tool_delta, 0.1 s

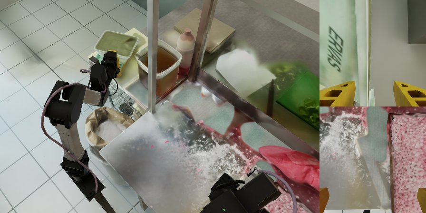R 227 739 179, 36 86 35, 70 0 -72, 94. L -202 858 835, 23 0 97, -3 -100 1, 40. Camera 1056, 0 84 55, 100 0 0

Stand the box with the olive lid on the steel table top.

R500500500 L503488506505498503499
